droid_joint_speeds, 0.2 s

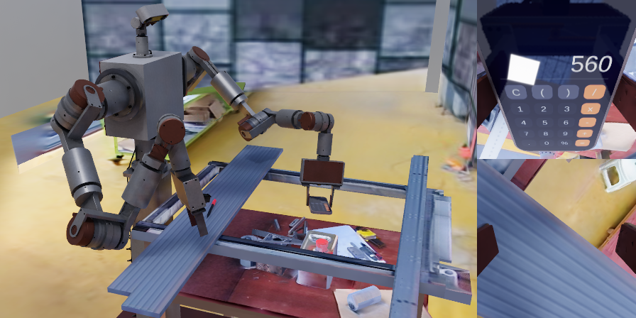R joints 140 -55 -97 -116 56 138 -8, 392 -420 305, 25 2 -97, 63 -76 15, 84. L joints -139 -101 130 -55 -33 91 -150, 628 119 179, 1 -23 -97, 94 33 -7, 78. Camera 948 -1614 985, -32 88 -34, 94 34 0

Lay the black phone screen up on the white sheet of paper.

[0.00, 0.00, 0.00, 0.00, 0.00, 0.00, 0.00, 0.00, 0.06, 0.05, 0.09, 0.97, 0.07, -0.90, 0.65, 0.57]
